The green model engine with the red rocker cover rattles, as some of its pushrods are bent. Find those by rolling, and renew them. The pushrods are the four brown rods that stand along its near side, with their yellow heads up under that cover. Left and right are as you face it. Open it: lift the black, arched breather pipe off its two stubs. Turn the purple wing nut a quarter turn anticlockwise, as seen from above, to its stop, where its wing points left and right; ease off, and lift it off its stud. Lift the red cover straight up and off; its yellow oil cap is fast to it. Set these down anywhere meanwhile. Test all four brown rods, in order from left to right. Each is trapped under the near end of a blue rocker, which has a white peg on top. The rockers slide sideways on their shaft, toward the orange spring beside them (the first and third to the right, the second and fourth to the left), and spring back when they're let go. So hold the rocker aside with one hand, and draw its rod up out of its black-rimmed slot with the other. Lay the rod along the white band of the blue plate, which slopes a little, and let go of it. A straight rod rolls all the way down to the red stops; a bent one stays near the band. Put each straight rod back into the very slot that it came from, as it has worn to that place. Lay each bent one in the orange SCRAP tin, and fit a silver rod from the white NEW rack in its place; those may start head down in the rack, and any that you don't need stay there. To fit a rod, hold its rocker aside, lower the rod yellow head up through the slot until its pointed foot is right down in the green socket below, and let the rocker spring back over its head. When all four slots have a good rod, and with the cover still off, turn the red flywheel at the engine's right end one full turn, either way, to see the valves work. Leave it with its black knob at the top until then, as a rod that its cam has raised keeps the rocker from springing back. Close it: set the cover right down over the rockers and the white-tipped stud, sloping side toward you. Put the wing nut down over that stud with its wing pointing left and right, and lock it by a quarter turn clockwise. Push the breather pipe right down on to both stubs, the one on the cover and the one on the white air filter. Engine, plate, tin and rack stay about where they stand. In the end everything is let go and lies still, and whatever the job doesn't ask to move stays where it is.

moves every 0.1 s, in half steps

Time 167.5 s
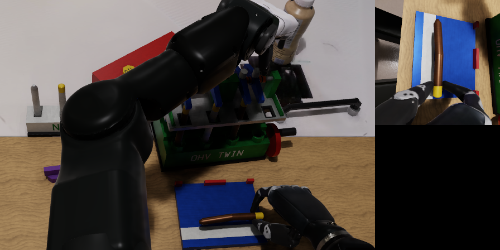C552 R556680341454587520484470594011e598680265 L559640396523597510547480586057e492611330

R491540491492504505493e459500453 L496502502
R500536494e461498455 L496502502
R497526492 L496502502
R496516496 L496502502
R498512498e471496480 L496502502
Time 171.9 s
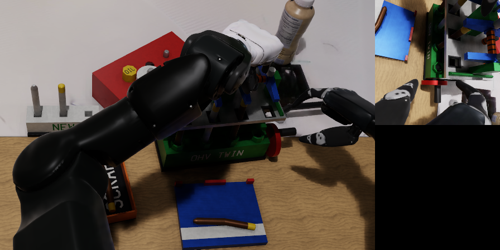C552 R573654377440578519476459588052e608667302 L552639381531594516546470584029e479629322

R501482538498494502500e533470539 L507520428501508486500
R509480547498496502500 L504528420503510488500
R507484535 L502520440503508490500
R501480534498496500500 L500522446503502492500e509572455
R497478538496494502500e519462542 L501528438503500492500e520584443
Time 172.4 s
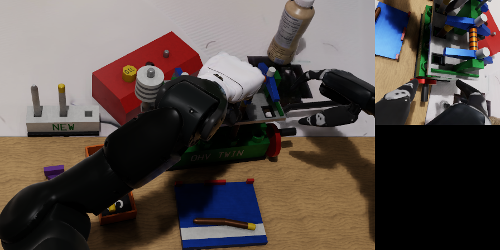C552 R572651385438577514472462588052e612661309 L546646370534592519542466584029e475644312

R499472546494496502500e521454546 L510538423499502486500
R503478534 L514524441499504490500
R499476534498498502500 L510526449499498492500
R493476538496496504500 L506530448501494492500e537568437
R493474544494496502500 L507546436497494492500e546582417
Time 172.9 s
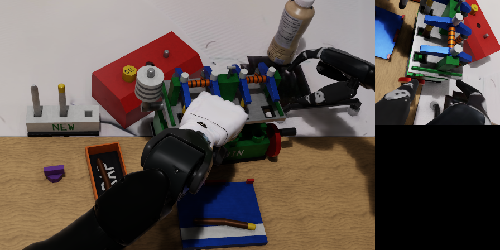C552 R571648393436577507470467589052e613652317 L542657359534591521534467588029e477658298

R496476532e514460531 L520532447495498490500
R490474531496496502500e514456531 L518530453495494492500
R491478539492496499500 L511532455496486494500e555552432
R487472545492496501500 L514544443493484491500e570558415
R475470540492494501500 L522542443489484489500
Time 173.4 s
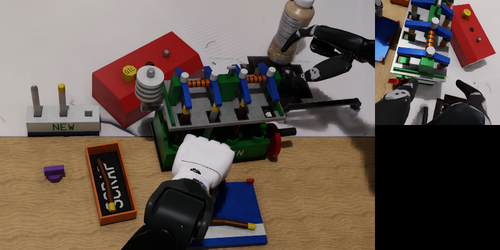C552 R568644401435576499466472590052e613642325 L540670350532592521519472594029e487671282

R469478534492494501500 L520530453489484491500
R470482528494496502500 L519518465493486491500e572526443
R477486518496496502500e497462520 L524504474497492492500e576520451
R477490514494496502500e499464516 L526504476495494490500
R487498517494498500500 L519498483497494492500
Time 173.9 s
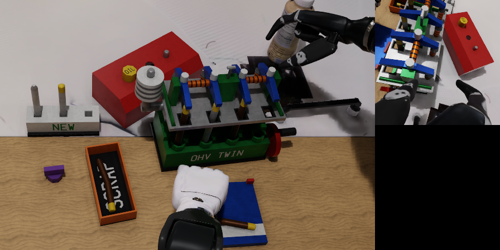C552 R561643406434575491462478590052e610632331 L539678344529594517506480598029e499677270

R489496517 L515496489498494494500e563506469
R485496513496500500500 L519494489498494494500e573504467
R485496509496498500500 L523494488499494490500
R483496509496498502500 L519494491501496492500
R485496511496498502500 L515494493500496494500
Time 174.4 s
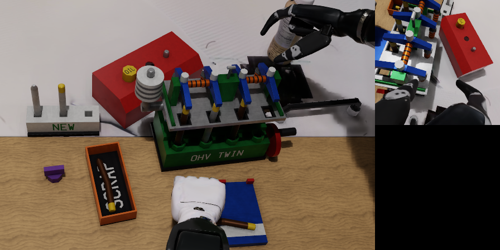C552 R559643408434574488462481590052e608627333 L539681341527595516498484599029e508677264

R487498507 L514490497500498494500e545496483
R492494505 L518484499503500492500e543496487
R496496502 L520482501505500492500
L516480503506502494500
L514480505506504494500
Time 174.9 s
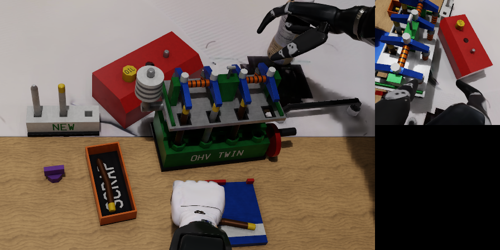C552 R558642409434574487461482590052e606625334 L539682341528595515496485599029e512677262

L514480505506504494500
L512484503504502496500
L508488503
L504492502
L502496500
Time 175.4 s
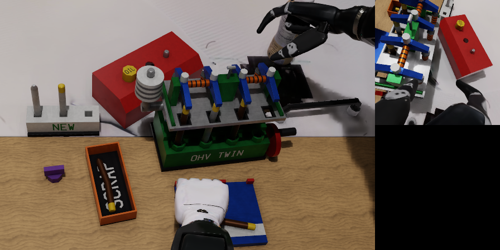C552 R558642409434574487461482590052e606625334 L540680341529594517496484599029e513677262

hold
hold
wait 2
L500512500492500497500
L502522500486500497500
L500522504488500499500
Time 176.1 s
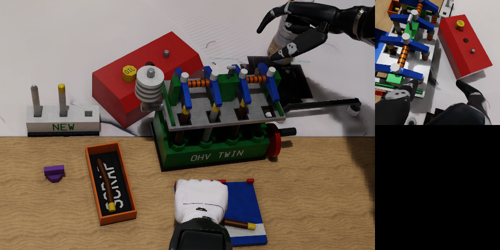C552 R558642409434574487461482590052e606625334 L541682341531594512497488599029e513677263

L500518502494500500500
L496516500
L496516500
L496516500
L496516498
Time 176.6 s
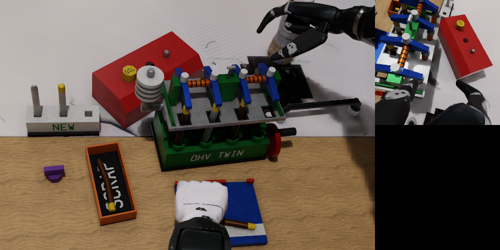C552 R558642409434574487461482590052e606625334 L542684341531594511497489599029e513677262

L496516498498498500488
L498516498498498500488
L498514500498500502478
L496508500498500502483
L496506500500498500493e506500494
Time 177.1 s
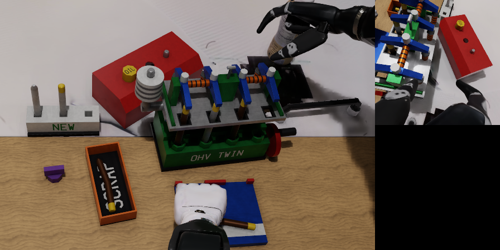C552 R558642409434574487461482590052e606625334 L541686341531594511497489599010e513677261

L496506500500498500493e506500494
L496506498498498500493
L498506498
L498506498
L498506498
L498504498
L498504498
L498504498
L498504498
L500504498
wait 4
L496488500504502500493
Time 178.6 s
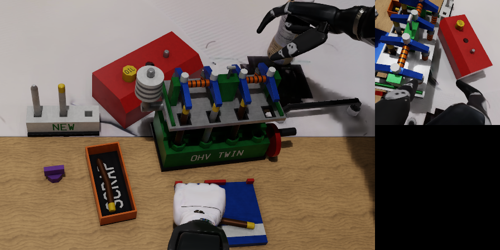C552 R558642409434574487461482590052e606625334 L541686341532594511496489599010e513677261

L494474502510502503493
L477448510526510504493
L464424521538518503493
L458440525536524507493
L460466525529528510493
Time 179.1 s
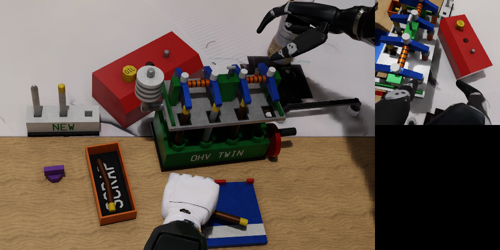C552 R558642409434574487461482590052e606625334 L536679342532592521511474596010e502678261

L462480527527532510493
L460484529525532512493
L458484529525530514493
L460480529525532512493
L458478529523532512493e381462533
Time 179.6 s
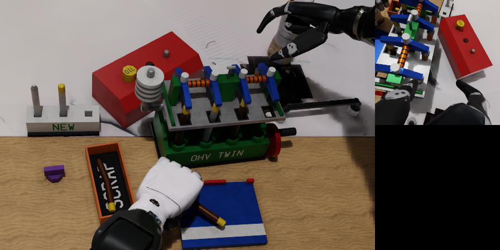C552 R558642409434574487461482590052e606625334 L528679346532591527539461584010e480675265

L456476531523532512493e375450541
L454474531521534516493
L456472529519534517493
L456468529519534517493e402426549
L458466525517534517493e404414551
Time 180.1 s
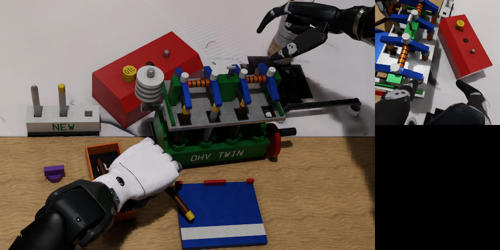C552 R558642409434574487461482590052e606625334 L516678351529591530564459564010e455661274

L444464522512532525493
L444460522510532527493
L444452524504530526493e409348569
L434452525498528530493e418320574
L435458537496524532493
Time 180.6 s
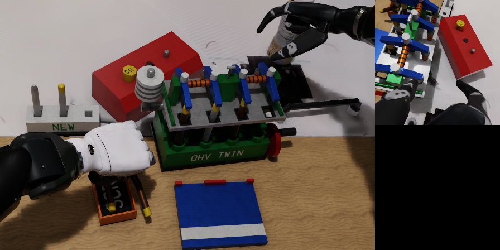C552 R558642409434574487461482590052e606625334 L501675353515597520585477547010e436632287

L445468544494524530493
L467476546492528525493
L476480548488532523493
L485508539493524518493e582362606
L490530531499516514493
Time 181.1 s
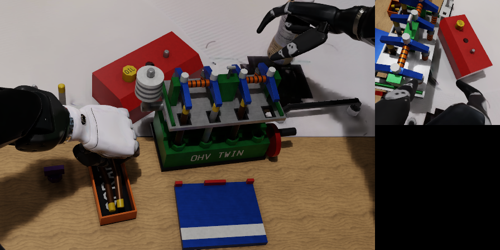C552 R558642409434574487461482590052e606625334 L494678359503599509594494534010e440601306

L492526523503508510493
L510522507e538476535
L510526495e536478533
L506520494500508504493
L510508499
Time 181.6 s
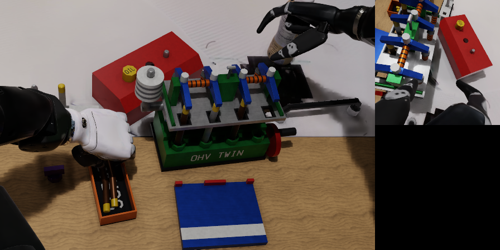C552 R558642409434574487461482590052e606625334 L492684361501599510595496532010e447598313

L508504497500504498514
L508500497500502498514
L508498497500502498508e508492507
L512494497e508490507
L514492497
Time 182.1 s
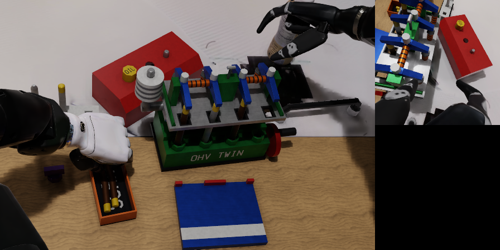C552 R558642409434574487461482590052e606625334 L491686361499600509594498533016e448599314

L516488499502504496500
L512494499
L506486498
L502478500
L500464500
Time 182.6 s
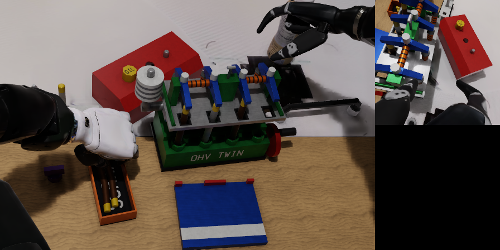C552 R558642409434574487461482590052e606625334 L494683361501599511595495531016e449596314

L498454498e504450500
L496468498e506462502
L498484504
L500494502
hold
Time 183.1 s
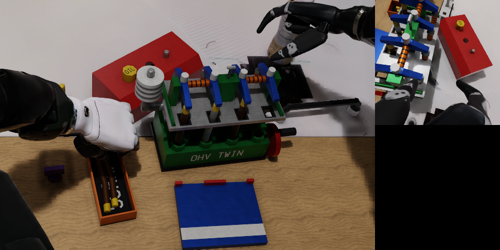C552 R558642409434574487461482590052e606625334 L493678361501599511595496531016e449591314

hold
L498502496
hold
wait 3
L492498505514498505511
L483498509527496510511
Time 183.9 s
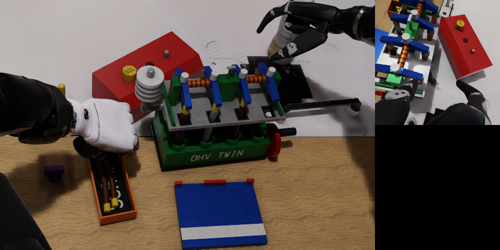C552 R558642409434574487461482590052e606625334 L493678362500599514595495532020e448590313

L477496506533496512507
L477496506533496512500
R502514500 L475494508531494514500
R504530500 L475492510531494514500
R502530500 L473486518531496514500
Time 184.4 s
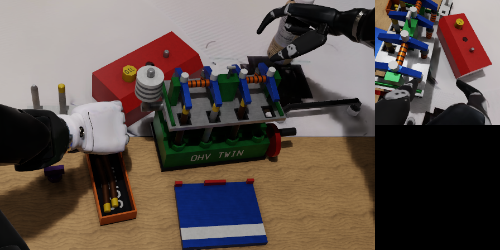C552 R558644409434574488462481590052e606626334 L486675368486587547594496535023e443590308

R500528498 L468486522531496516500
R500516498 L464482527531494516500e474526476
R498510498 L466480528529494516500e472532472
R490506495 L464480531531492514500
R484502495 L468482530529494514500
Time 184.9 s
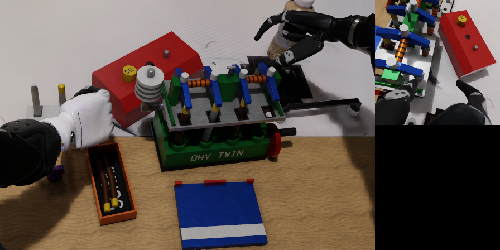C552 R558647409434574487461481590053e606627333 L478670376472567568593500538023e438595304

R486502495 L481490519517496509500
R478502494 L483492517516494507500
R471502492 L481490519519494509500e483538481
R465500489 L479494516516494507500
R469500490e494504500 L479500510512494505500
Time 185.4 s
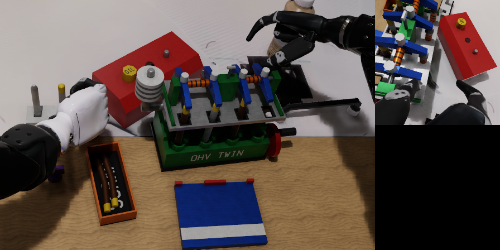C552 R554647408435575487462482591053e604628333 L475667380466555576592500540023e436600302

R475500492e498500500 L483498511512494507500e491532485
R484502493 L485498509514494505500
R486500495 L485502507512494505500
R484498493 L483502509512494507500
R482498493 L487498511514496507500
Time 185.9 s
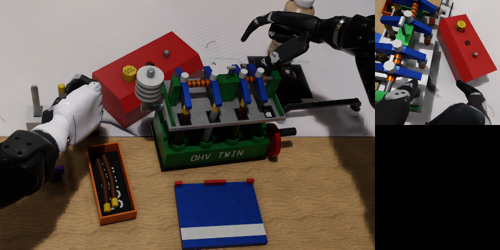C552 R551647407435575488462482591053e604629333 L471665384460542581590501544023e435607299

R482500493 L492500505508496503500
R486500493 L496506502
R488500495
R488500495
R488500495
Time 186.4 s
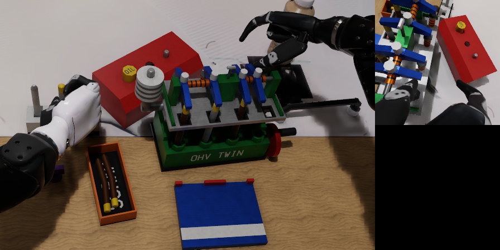C552 R550647407434574488462482591053e604629333 L470666384459541582589500545023e434609298

R490500495
R494500498
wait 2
R496500498
hold
L495504508
L493508514
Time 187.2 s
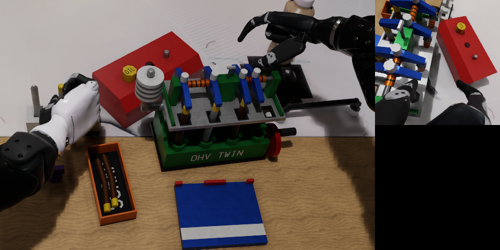C552 R550648407434574488462481591053e603629333 L469666385458540582589500545023e435610298

L495508514
L497508512e499530488
L497506508e495534484
L494512504
L494516506
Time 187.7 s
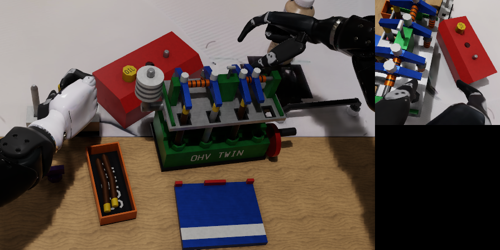C552 R550648407434574488462481591053e603629333 L468667388458540582589500546024e435615297

L498510506
L500506504e499528486
L500506502e497532482
L498510498498500498474
L500510496498500500474
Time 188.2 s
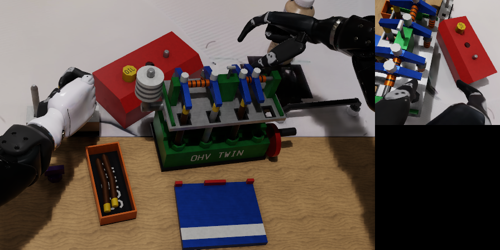C552 R550648407434574488462481591053e603629333 L467667389458539582589499546010e435619295

L502504498498502500493
L502504498498502500493
L502504498498502500493
L502504498
L500504498
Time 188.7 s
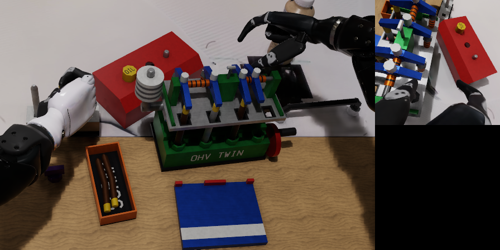C552 R550648407434574488462481591053e603629333 L467667389459540582589500545010e435619295

hold
hold
L500490500
L498478502
L500468502
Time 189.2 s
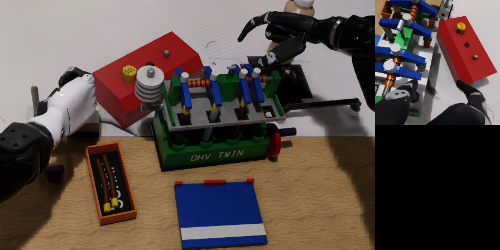C552 R550648407434574488462481591053e603629333 L467666389459541582590500545010e434618295

L500460504e491498489
L500456504e491500487
L498456504
L498452504
L496446504
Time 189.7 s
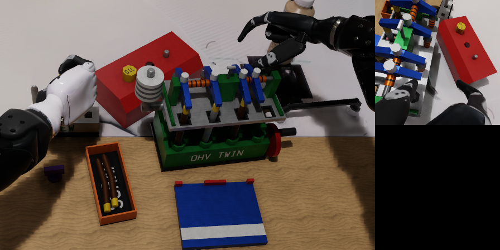C552 R550648407434574488462481591053e603629333 L468659389460542581590501544010e433616293

L498454506
L496472506
L498488504
L498492502
L498492502
L498492502
L500492502
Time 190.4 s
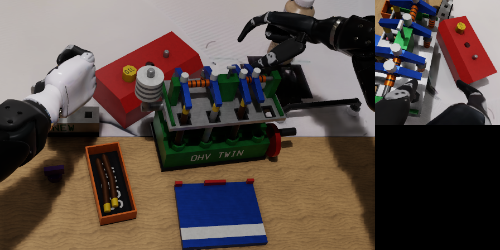C552 R550648407434574488462481591053e603629333 L467655389459541582590500544010e432614293

L500494502
L500496502
hold
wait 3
L519486483496502496493
L539474465493506489493
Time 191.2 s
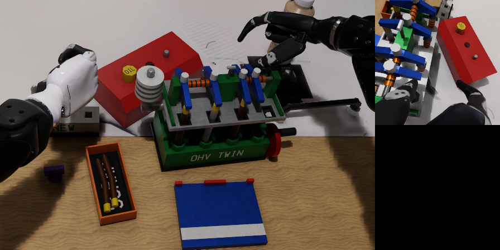C552 R550648407434574488462481591053e603629333 L468654388460542581589499545010e431613293

L549462458493508487493
L547462457491508489493
L551464458491510489493
L551464460493508489493
L553464462493508489493
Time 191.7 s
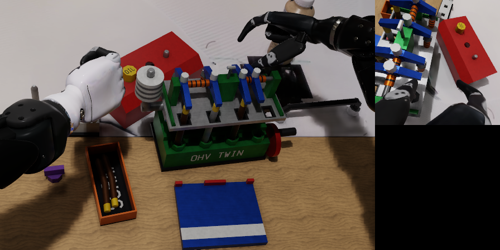C552 R550648407434574488462481591053e603629333 L482645377471554579592492539010e429607291

L557464462493510489493
L557464466493510489493
L562468473493510489493
L568472479493508489493e516506525
L574474481493510489493e522510532
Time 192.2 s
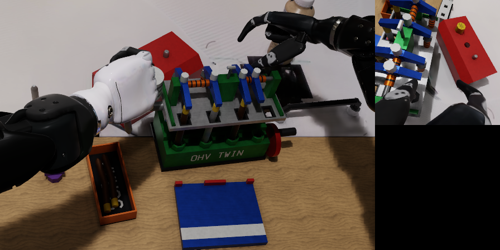C552 R550648407434574488462481591053e603629333 L496638369481563575593486535010e430605293

L581478490493510487493
L580480500493510489493
L580482506493510489493
L577482510493508489493
L577484514493508491493
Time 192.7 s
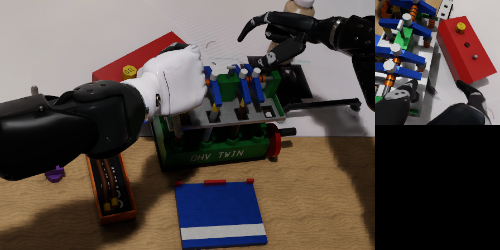C552 R550648407434574488462481591053e603629333 L514634369492570571593480530010e439606304

L577484516495508492493
L577486518495506492493
L579488518493506491493
L573490517495506492493
L549490512498504494493
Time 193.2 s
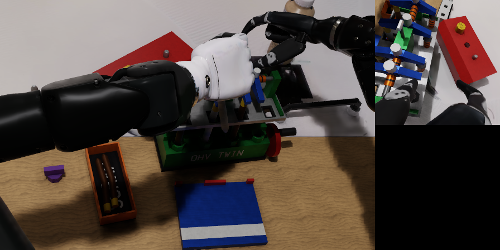C552 R550648407434574488462481591053e603629333 L531632372501574567593475526010e450607314

L539494509496502496493
L535496511496502496493
L535494511496502496493
L532496506
L528494506498502496493
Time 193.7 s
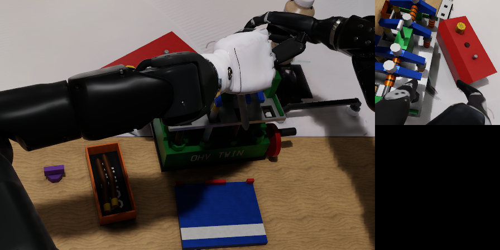C552 R550648407434574488462481591053e603629333 L539631374504576565593474526010e456607318

L522496506
L518498505
L518498503498500498493
L520498503498500496493
L518498505
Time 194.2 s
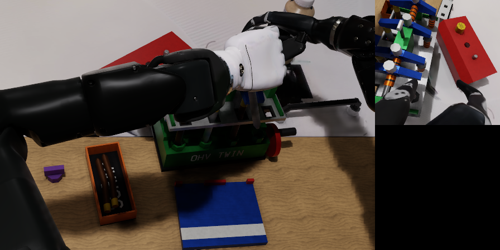C552 R550648407434574488462481591053e603629333 L542630374505577564593472526010e459607320

L510498503
L504498502
hold
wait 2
L528496506509492509493
L552492508519486519493
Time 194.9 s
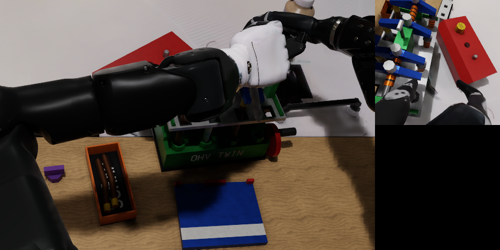C552 R550648407434574488462481591053e603629333 L544629377498574567592474531010e463607322

L574492502520488524493
L574490500522488524493
L548494498513494515493
L540496499513492515493
L529496512518484521493
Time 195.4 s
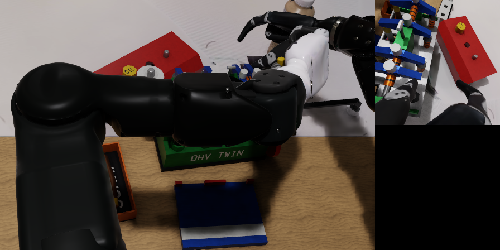C552 R550648407434574488462481591053e603629333 L555627379477561576591485539010e481604329

L532500504513492515493
L526500502513492515493e552504508
L511502513518482521493e558504506
L513510511518480527493
L518512507518482529493
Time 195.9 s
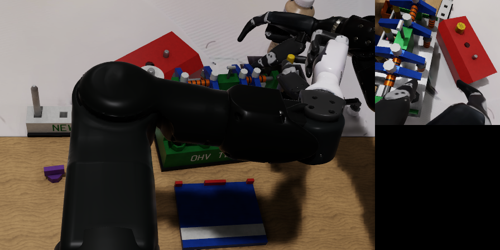C552 R550648407434574488462481591053e603629333 L558628382457545578586494551010e494603331

L512512505511490519493
L508516499504498506493
L502516500
L498518502
L498520500
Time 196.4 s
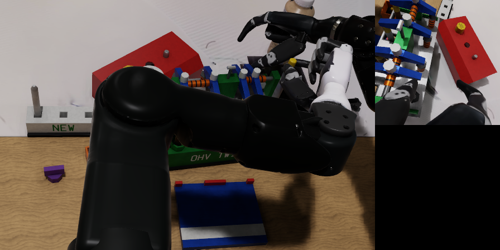C552 R550648407434574488462481591053e603629333 L559631383452539579585497553010e499604331

L500512498
L500506500
hold
hold
L500518498
L500532498
